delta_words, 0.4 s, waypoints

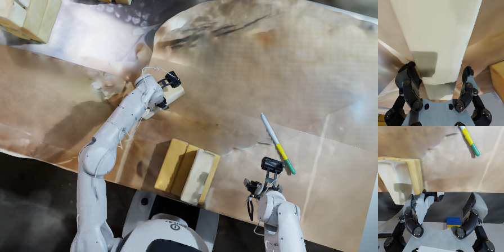R 261 1026 -151, 5 98 18, 95 0 -30, 116. L -142 1256 213, 5 100 4, 57 0 -82, 102. Camera 1331, 0 100 7, 100 0 0

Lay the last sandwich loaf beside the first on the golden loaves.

R right 52 up 7 near 1 tipaway 2 ccw 1 tipright 1 open 1 L left 1 up 1 tipaway 0 close 1
